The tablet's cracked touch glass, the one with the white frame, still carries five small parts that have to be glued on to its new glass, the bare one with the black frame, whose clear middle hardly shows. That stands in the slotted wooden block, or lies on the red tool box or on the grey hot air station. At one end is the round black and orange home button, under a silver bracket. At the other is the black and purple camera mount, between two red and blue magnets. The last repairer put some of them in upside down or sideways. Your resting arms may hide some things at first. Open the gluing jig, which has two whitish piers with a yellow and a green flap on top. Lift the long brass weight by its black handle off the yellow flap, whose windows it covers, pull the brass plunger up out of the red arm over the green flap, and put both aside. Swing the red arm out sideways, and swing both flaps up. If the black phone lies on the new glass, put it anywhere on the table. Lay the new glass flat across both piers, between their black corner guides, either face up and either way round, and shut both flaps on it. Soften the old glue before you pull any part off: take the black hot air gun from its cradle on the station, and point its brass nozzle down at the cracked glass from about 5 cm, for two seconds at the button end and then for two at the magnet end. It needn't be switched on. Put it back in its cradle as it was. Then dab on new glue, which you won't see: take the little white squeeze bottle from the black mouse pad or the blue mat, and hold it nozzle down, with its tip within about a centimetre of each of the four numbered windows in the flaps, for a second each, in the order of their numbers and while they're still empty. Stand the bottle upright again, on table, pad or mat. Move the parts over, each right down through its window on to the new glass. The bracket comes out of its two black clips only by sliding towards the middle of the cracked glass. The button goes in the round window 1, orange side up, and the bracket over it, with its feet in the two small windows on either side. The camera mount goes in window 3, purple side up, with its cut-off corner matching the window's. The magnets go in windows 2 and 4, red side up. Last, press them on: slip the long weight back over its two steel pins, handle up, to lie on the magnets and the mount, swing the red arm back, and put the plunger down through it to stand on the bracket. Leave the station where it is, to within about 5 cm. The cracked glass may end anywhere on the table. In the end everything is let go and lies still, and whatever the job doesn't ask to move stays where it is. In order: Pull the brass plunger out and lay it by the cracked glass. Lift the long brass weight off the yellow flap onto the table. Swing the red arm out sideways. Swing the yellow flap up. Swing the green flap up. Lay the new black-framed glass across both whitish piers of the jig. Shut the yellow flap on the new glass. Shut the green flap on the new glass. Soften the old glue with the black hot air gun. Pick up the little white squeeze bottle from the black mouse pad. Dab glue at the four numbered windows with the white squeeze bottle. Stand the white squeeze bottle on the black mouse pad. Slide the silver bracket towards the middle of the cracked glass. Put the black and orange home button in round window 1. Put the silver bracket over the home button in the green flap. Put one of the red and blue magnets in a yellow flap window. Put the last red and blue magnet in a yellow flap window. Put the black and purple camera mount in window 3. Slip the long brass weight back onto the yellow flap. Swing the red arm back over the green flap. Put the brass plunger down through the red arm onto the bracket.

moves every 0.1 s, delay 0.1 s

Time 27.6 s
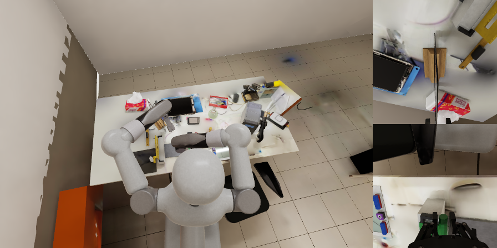C562 R501815345519598495402518487021e556706338 L445781423472587541418501443027e421701333

R516487502498501512500
R518485502498501513500
R521488502499501513500
R523491502498501512500
